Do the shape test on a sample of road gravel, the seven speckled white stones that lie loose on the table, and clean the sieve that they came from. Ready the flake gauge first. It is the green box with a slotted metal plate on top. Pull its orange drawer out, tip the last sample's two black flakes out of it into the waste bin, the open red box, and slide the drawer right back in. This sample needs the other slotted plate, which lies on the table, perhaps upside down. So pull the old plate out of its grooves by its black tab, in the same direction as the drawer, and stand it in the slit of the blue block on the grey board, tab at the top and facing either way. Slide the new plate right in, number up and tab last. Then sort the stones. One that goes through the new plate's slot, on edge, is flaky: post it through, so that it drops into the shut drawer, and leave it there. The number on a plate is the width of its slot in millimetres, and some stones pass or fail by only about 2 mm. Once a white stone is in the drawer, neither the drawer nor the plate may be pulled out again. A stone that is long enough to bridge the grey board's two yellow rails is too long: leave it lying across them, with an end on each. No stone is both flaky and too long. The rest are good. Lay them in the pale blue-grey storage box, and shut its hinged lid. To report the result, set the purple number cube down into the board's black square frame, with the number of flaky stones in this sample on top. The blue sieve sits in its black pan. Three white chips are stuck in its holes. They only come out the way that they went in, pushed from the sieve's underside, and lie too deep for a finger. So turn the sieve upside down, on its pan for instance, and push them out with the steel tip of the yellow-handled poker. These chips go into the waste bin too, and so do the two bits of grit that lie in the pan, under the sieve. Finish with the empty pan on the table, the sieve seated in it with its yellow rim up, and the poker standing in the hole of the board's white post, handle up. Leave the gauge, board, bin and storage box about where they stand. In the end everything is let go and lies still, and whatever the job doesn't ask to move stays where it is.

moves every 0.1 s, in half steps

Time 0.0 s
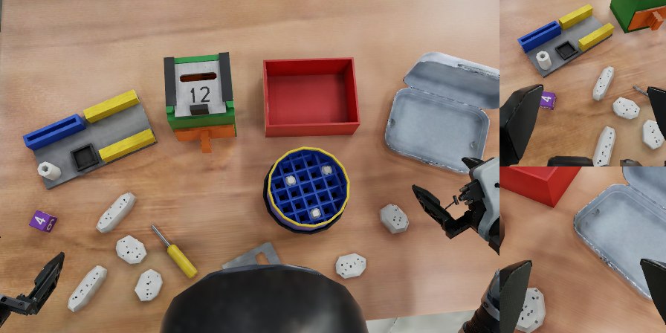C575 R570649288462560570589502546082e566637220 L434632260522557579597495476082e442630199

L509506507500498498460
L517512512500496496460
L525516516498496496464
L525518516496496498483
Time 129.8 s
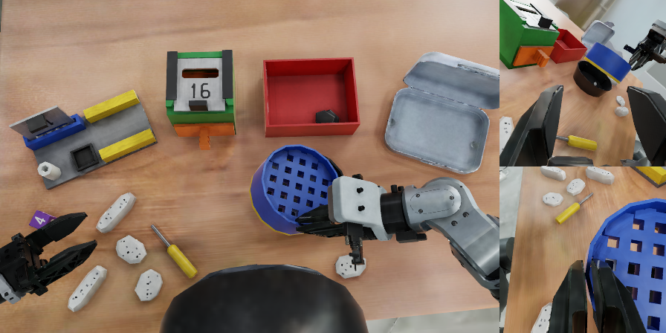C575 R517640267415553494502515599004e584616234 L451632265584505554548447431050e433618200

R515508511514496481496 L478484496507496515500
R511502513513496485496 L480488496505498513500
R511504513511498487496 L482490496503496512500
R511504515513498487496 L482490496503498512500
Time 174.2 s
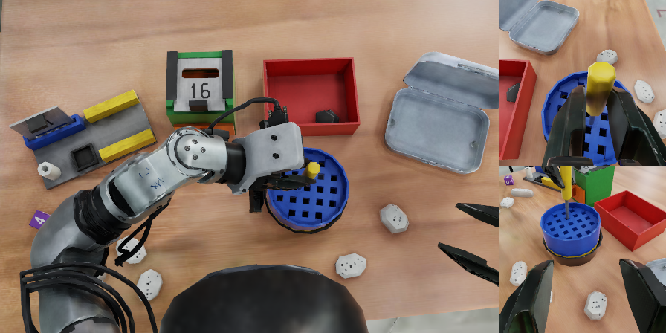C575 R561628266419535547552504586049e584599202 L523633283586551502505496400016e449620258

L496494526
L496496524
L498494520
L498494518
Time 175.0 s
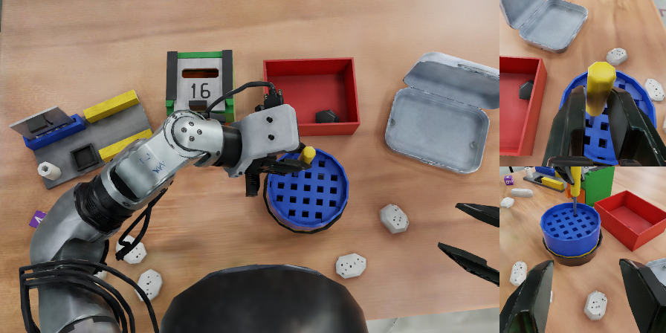C575 R561628266419535547552504586049e584599202 L521634288586551503506496400016e450619259

L501492514
L501492514
L499492512
L501490512
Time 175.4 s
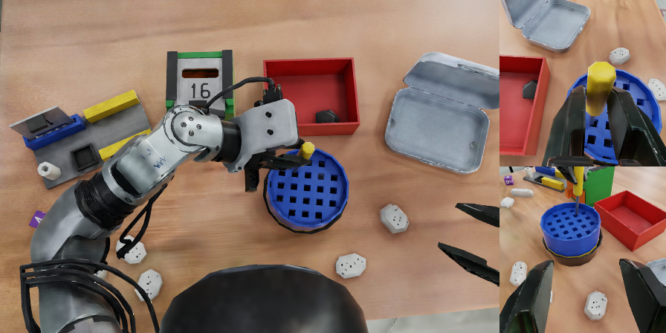C575 R561628266419535547552504586049e584599202 L521634290586551503506496400016e450619259

L501490512
L501492514
L499492512
L499490512
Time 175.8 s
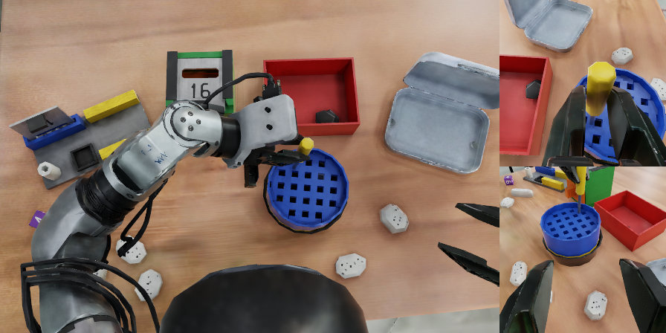C575 R561628266419535547552504586049e584599202 L521634291586551503506495400016e450618260

L501490512
L501490512
L501492510
L501490506
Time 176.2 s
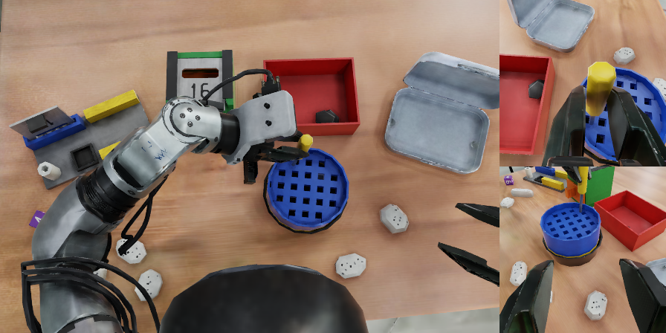C575 R561628266419535547552504586049e584599202 L521634292586551503506496400016e451618260

L502490504
L502490504
L502490504
L502490502
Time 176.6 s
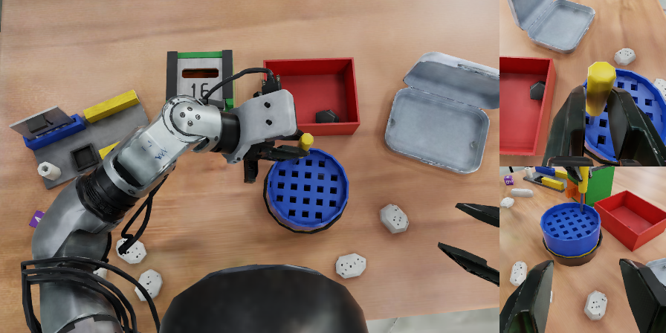C575 R561628266419535547552504586049e584599202 L521634292586551503506496400016e451618260

L500494502
L500496502
hold
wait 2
L500502500502502496490
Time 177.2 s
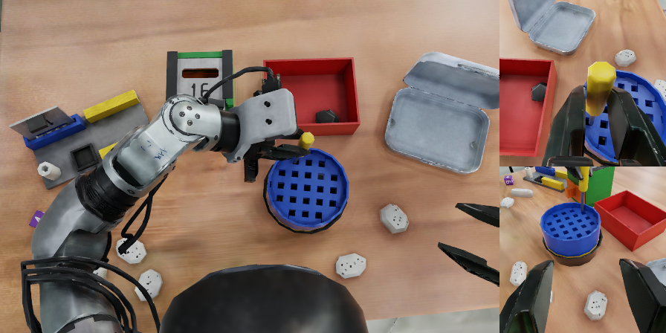C575 R561628266419535547552504586049e584599202 L521633293587550503505497400016e451618260

L502504500505502492490
L502508498505504490490
L500508500503502492490
L500504500
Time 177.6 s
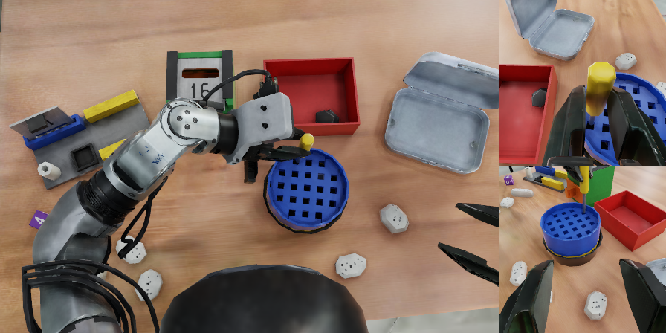C575 R561628266419535547552504586049e584599202 L521634293589546503504500400016e450620259

hold
hold
hold
L498504498
hold
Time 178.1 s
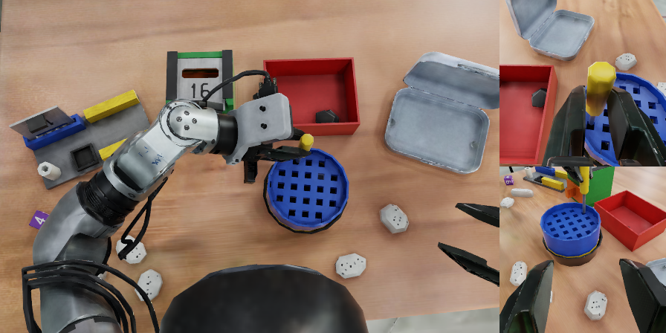C575 R561628266419535547552504586049e584599202 L521634292589545503504500400016e450620258

hold
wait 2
L500502500
L500506502
L500508502
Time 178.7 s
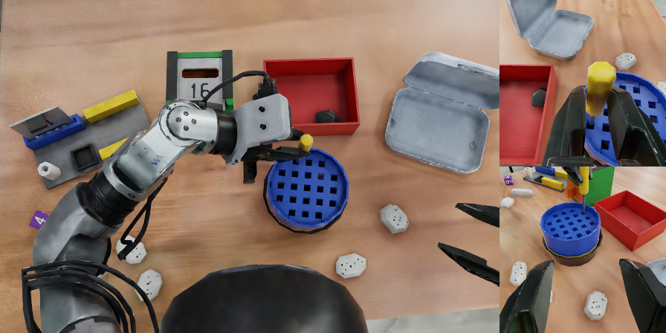C575 R561628266419535547552504586049e584599202 L521634293589545503504500400016e450620258

L500510502
L502510498
L502512498
L502512498
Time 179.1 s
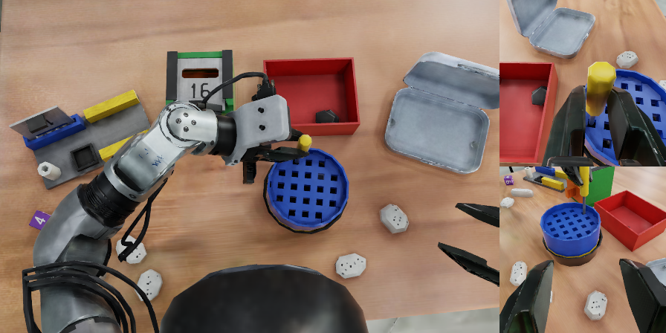C575 R561628266419535547552504586049e584599202 L521636293589545504504500400016e450621258

L502512498
L502510498
L502508498
L502506498
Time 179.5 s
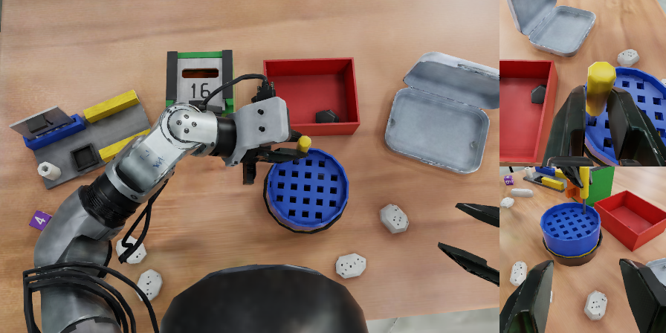C575 R561628266419535547552504586049e584599202 L521637293589545504504500400016e450621258

L502504498
L502504498
hold
hold
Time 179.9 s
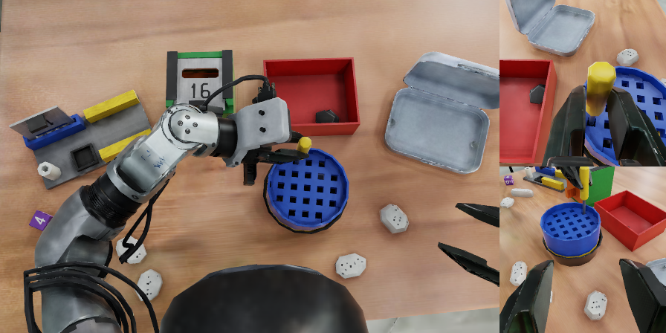C575 R561628266419535547552504586049e584599202 L521637293589545503504500400016e450622258

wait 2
L500504500
L500508500
L500510500
L500510500
L500510500
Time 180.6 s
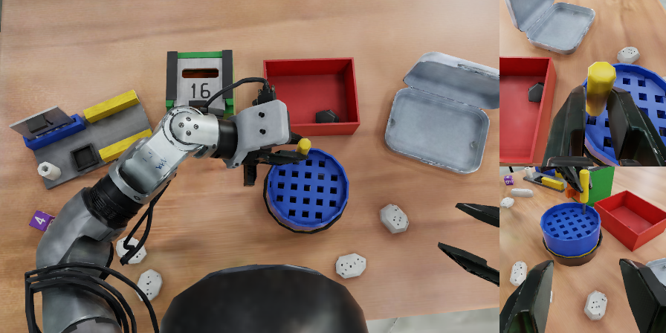C575 R561628266419535547552504586049e584599202 L521639293589545503504499400016e450622257

L500508500
L500508500
L500508500
L500508500
